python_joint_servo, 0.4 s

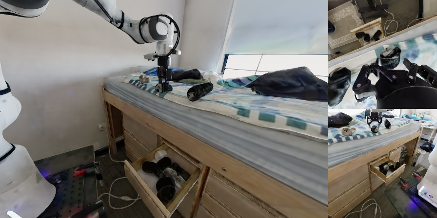R joints -2 13 17 -91 -4 105 22, 623 137 -14, 3 0 -100, 14 99 0, 88. Camera 253 -428 120, 52 76 -39, 84 -54 6
arm.servo_j([-0.038, 0.227, 0.289, -1.580, -0.075, 1.832, 0.379])
arm.gripper.move(0.088)

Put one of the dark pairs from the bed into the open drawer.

arm.servo_j([-0.040, 0.201, 0.285, -1.655, -0.082, 1.906, 0.399])
arm.gripper.move(0.034)
